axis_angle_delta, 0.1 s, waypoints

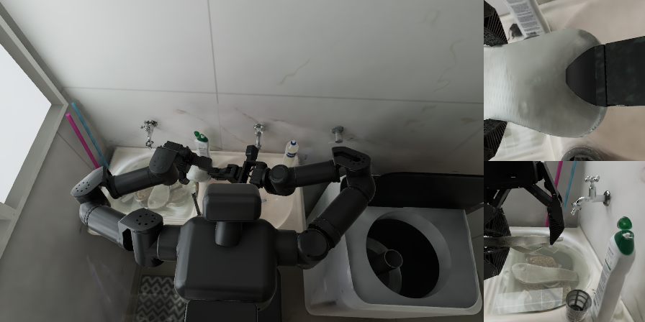R 358 116 271, 26 81 -52, -4 -53 -85, 7. L 392 202 202, 14 -7 -99, -95 27 -16, 77. Camera -196 -38 1363, 49 1 -87, 4 -100 1

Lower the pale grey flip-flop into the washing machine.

right position: 0.0 -0.1 -0.3; rotation: -0.84 0.51 -0.19 0.8; gripper: 0.0
left position: 0.0 0.0 0.2; rotation: -0.79 -0.49 -0.37 0.3; gripper: 9.4
